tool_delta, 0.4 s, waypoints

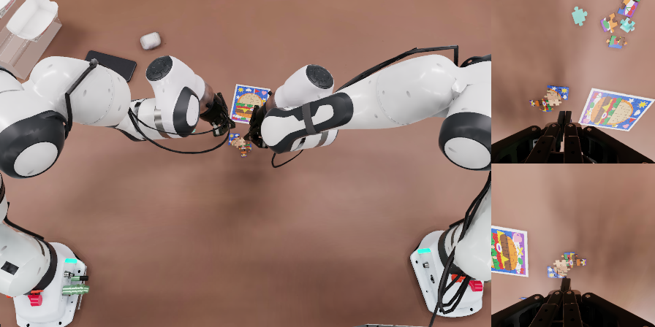R 10 1230 530, -41 91 -3, 8 1 -100, 0. L -42 1232 570, 41 91 3, -6 -1 100, 0. Camera 1302, 0 94 34, 100 0 0

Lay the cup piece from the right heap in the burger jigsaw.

R622424449491531457527 L628573463508546530531
